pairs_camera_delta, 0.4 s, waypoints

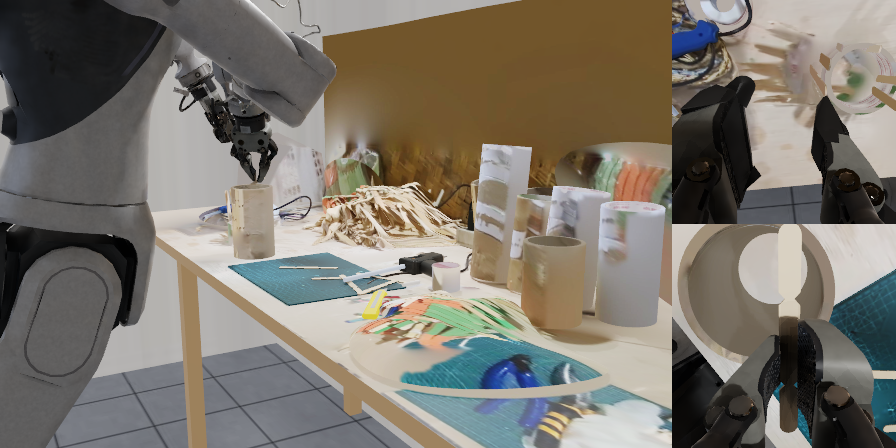R -159 -95 1452, 5 83 56, 100 -1 -7, 8. L -240 -203 1672, 48 81 34, 37 16 -91, 28. Camera 341, -2 -98 -19

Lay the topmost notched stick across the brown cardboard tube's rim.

R: position x=-12 y=-2 z=+15 rotation rx=-0.1 ry=-2.7 rz=-0.2 grip=-8 | L: position x=+0 y=+0 z=+0 rotation rx=+0.0 ry=-0.1 rz=-0.1 grip=+1
